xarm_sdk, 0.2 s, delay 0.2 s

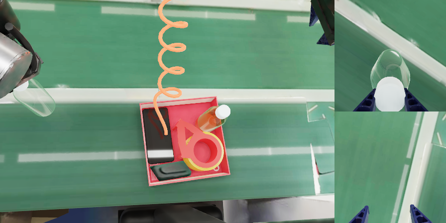R 465 -257 276, 10 -36 -93, -97 -26 0, 46. L 343 412 253, 22 17 -96, 58 -81 -1, 31. Camera 146 200 833, 22 -15 -96, -4 -99 14
right.set_servo_cartesian([464.5, -257.2, 275.6, -179.8, -21.9, -75.2])
right.set_gripper_position(379)
left.set_servo_cartesian([343.1, 411.8, 252.7, -179.4, -15.8, 35.3])
left.set_gripper_position(259)

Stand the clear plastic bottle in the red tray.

right.set_servo_cartesian([464.5, -257.1, 275.4, -179.9, -21.9, -75.1])
right.set_gripper_position(381)
left.set_servo_cartesian([368.5, 346.5, 272.6, -179.7, -16.1, 34.7])
left.set_gripper_position(127)
